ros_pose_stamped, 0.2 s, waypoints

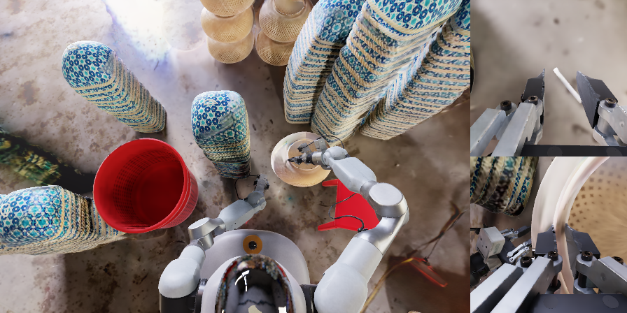R 562 -195 217, 18 58 -80, 42 -78 -47, 10. L 499 -61 22, 61 -16 -78, -25 -97 0, 29. Camera 177 12 1507, 29 7 -95, 4 -100 -6
right_pose: {position: {x: 0.5620, y: -0.1952, z: 0.2173}, orientation: {x: -0.931, y: -0.179, z: -0.148, w: 0.281}}
right_gripper: {position: 0.0104}
left_pose: {position: {x: 0.4992, y: -0.0614, z: 0.0217}, orientation: {x: 0.936, y: -0.120, z: 0.329, w: 0.043}}
left_gripper: {position: 0.0290}

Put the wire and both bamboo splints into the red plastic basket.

right_pose: {position: {x: 0.5617, y: -0.1946, z: 0.2180}, orientation: {x: -0.931, y: -0.178, z: -0.148, w: 0.282}}
right_gripper: {position: 0.0000}
left_pose: {position: {x: 0.5012, y: -0.0613, z: 0.0137}, orientation: {x: 0.933, y: -0.125, z: 0.333, w: 0.045}}
left_gripper: {position: 0.0295}
